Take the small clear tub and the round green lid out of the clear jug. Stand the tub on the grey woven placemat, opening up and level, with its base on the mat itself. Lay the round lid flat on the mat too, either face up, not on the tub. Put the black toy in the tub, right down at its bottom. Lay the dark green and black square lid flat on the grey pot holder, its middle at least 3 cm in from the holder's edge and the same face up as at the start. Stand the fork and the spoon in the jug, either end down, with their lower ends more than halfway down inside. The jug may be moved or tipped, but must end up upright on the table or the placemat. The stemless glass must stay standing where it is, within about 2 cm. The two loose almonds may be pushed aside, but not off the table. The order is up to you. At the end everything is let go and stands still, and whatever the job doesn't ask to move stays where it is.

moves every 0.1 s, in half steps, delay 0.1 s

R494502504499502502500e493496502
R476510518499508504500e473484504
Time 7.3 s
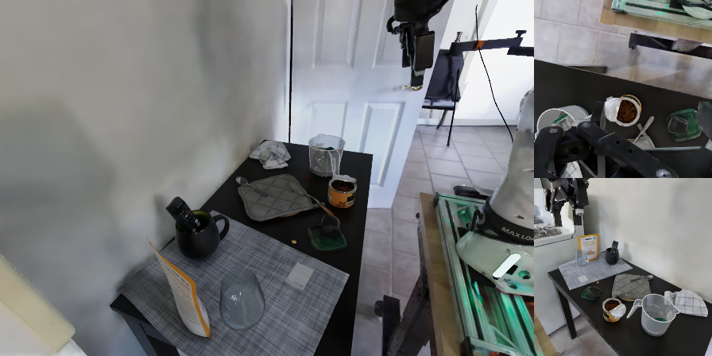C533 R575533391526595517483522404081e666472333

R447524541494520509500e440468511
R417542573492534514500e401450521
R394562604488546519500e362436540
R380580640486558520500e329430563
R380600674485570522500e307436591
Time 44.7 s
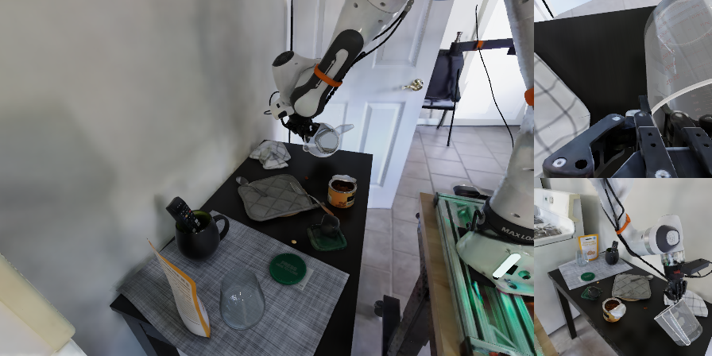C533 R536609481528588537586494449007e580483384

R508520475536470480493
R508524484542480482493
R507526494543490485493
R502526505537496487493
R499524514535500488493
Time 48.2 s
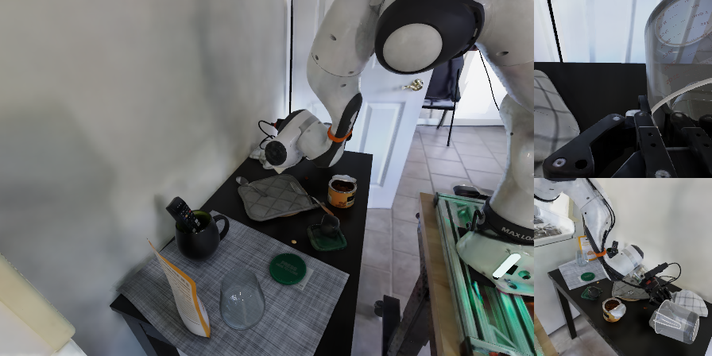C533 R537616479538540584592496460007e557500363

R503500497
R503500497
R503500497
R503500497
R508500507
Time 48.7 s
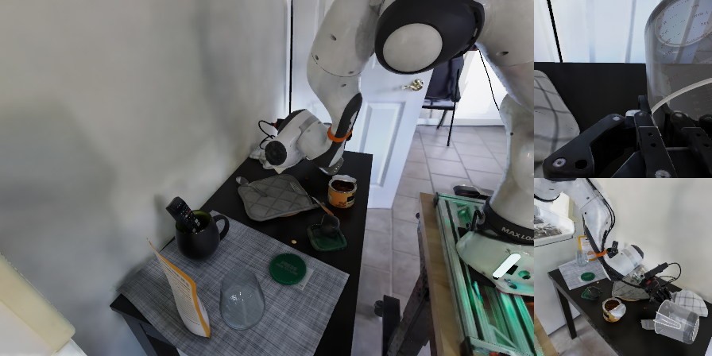C533 R537616479538540584592497460007e557500363

R512500518
R516500526
R515502532
R512504535
R507504537498494499493
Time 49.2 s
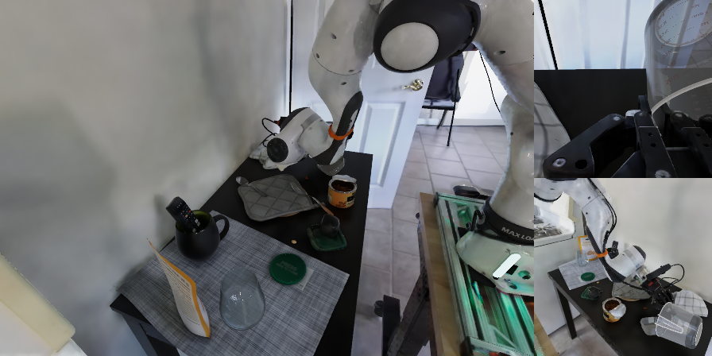C533 R540616482540540582590497457007e558500365

R504506540498492499493
R500506543499492497493
R498506542499492497493
R497508540499492497493
R494510536499490497493
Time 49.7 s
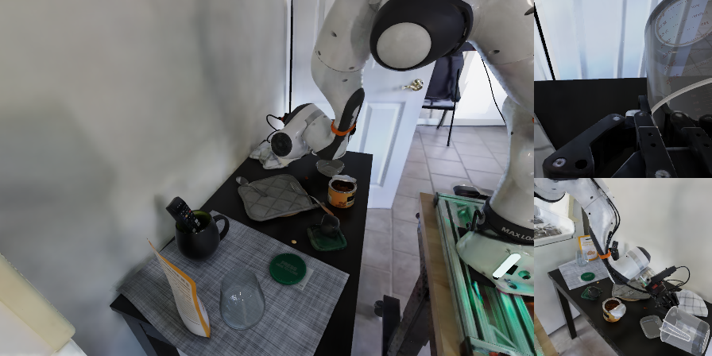C533 R544615487541541582590497456007e558500368

R491512529499490497493
R489512528500490496493
R489512528501490496493
R489512532501490496493
R491512533501490496493
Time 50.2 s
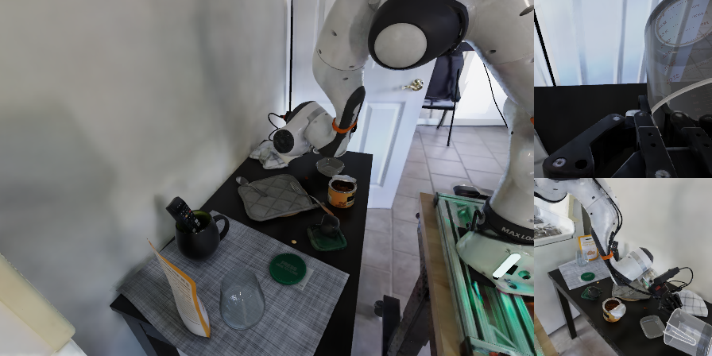C533 R546615490541541582590497456007e559500370

R489512528501490498493
R487514523501490498493
R484512518501492498493
R483512517501492498493
R483512515501492498493
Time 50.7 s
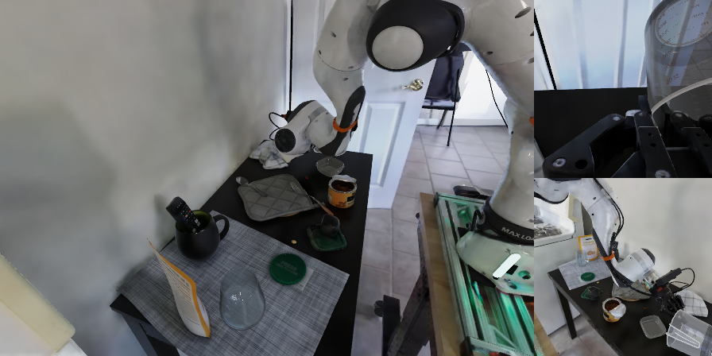C533 R546615492541541582590497457007e559501371

R485514516501492498493
R488512515501492498493
R493510512
R495504507
hold
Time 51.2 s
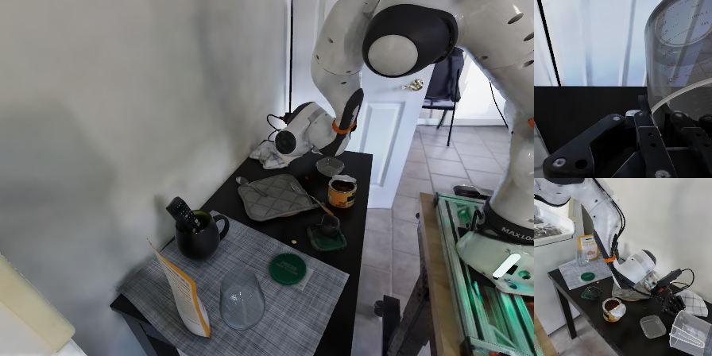C533 R545616494538541583592496460007e558503371

hold
R499496497
R501498496
R501498496
R501498496
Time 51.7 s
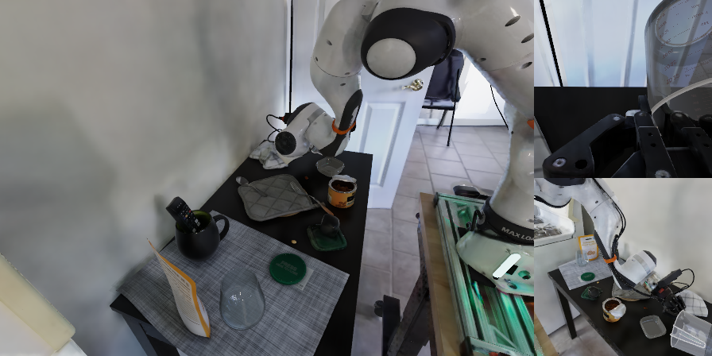C533 R544616494537540584592497460007e558503371

R501498496
R501498496
R501498496
R501498496
R498488495483502504493
R492478493468504509493
R490472494455510515493
R489468496447516520493
R486470499444518523493
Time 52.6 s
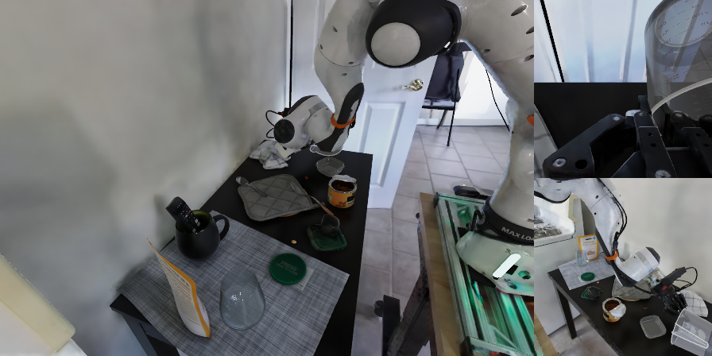C533 R543615494537550578591496459007e561499374

R480474501446520524493
R476478501446520524493
R476482501448520522493
R480482503451522521493
R481480503453524522493
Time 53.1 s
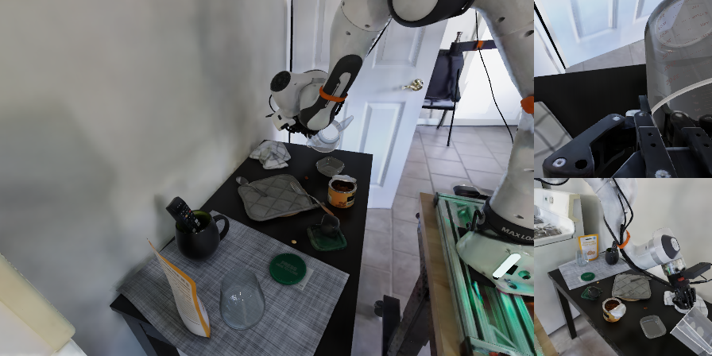C533 R540610496535577553586496448007e574490386

R483480506452524524493
R482478508453526527493
R482478508452526528493
R479476509452526528493
R479482509453524531493
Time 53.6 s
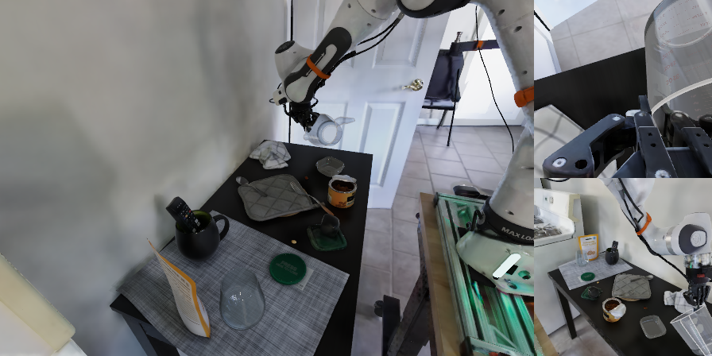C533 R539604499528592526576495435007e582490395

R479488511454524534493
R481500514457524537493
R485506516459524538493
R485508516460522540493
R485506516462522543493
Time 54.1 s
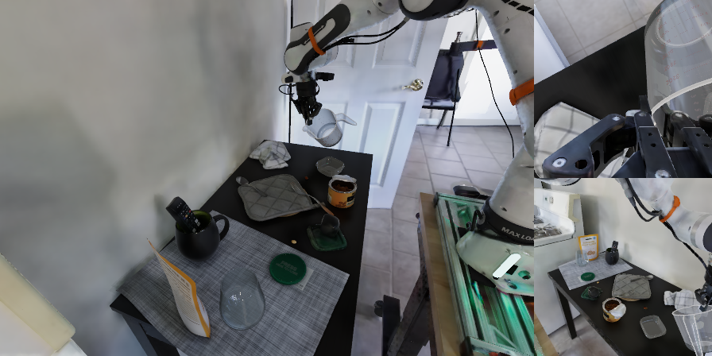C533 R540599503511599501564494424007e589493404

R483504515463522545493
R483502515463522545493
R486508514464520548493
R489512513467518551493
R491520512468516554493
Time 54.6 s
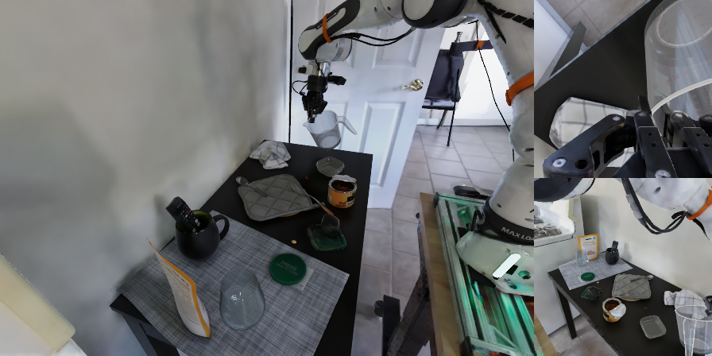C533 R543599507485597483552493415007e597498413

R494522510470514555493
R494522510471514557493
R494518510473514558493
R490514509478512549493
R484512507484508541493
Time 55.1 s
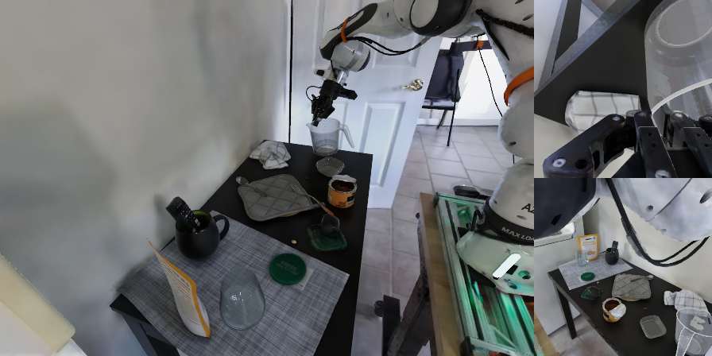C533 R547604509457586472542492410007e607503420

R476508501489502528493
R468504498494498521493
R467502496496496516493
R468502494496496516493
R474502496497496514521
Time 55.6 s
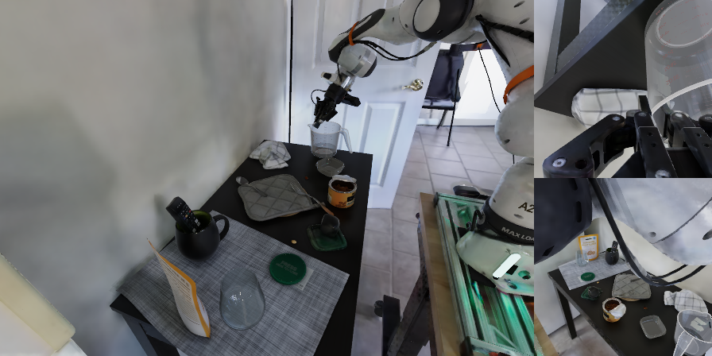C533 R548606510448580471539492408007e611507423

R475502497497496514521
R477502497497496514520
R477500497497496514511
R482500497497496512500
R489498500499498508500
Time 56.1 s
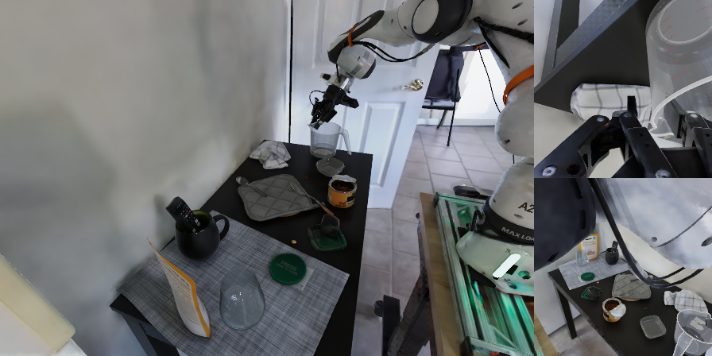C533 R546606510445578469540493409028e611508423

R510480508
R526460515
R535442520
R539434520
R532412512
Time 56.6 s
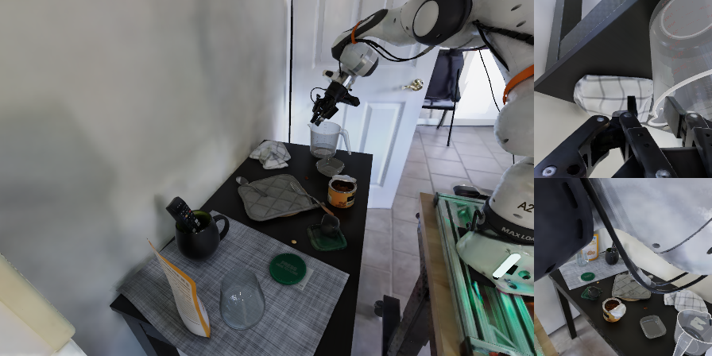C533 R548602512442576469541494409028e613509424

R522394504
R512414496498500493500
R506442491498502493500
R505476487497502490500
R507496488497502490500
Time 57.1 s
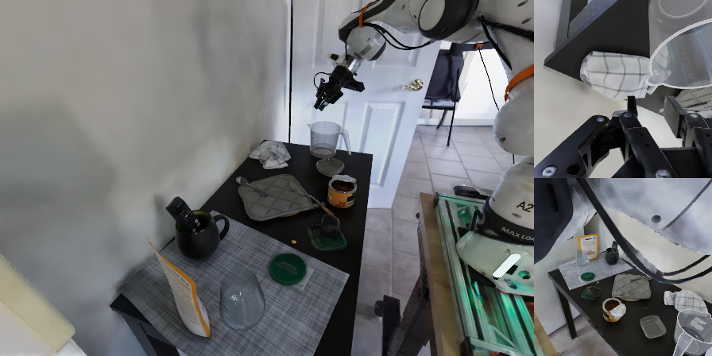C533 R550588515441575469543496410028e615506423

R508502486497502490500
R507504488497502490500
R507502488497502492500
R504500489498502493500
R504498491
